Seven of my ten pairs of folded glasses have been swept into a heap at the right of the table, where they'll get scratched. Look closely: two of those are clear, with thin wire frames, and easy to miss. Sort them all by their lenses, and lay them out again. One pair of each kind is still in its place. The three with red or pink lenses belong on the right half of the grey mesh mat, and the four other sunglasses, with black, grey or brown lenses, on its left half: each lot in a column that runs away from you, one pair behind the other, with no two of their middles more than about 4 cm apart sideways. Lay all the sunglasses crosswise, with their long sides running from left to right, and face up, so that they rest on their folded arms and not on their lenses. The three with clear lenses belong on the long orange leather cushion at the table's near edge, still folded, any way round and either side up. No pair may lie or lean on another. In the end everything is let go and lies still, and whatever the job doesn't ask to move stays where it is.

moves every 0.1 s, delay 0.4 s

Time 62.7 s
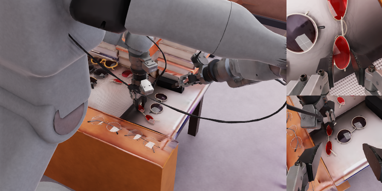C539 R532672478449569551583523551060e571571363 L499715495500600499413499450023e416602502

L504468500
L504477501
L501489500
L502495500
L501498500
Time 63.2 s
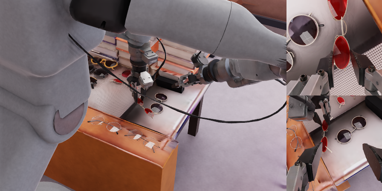C539 R532672478449569551583523551060e571571363 L499703495500600499413499451023e413600505

hold
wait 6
L494500504500497500490
L488500509500494500490
L475501521500489500490
L465501528500485500490
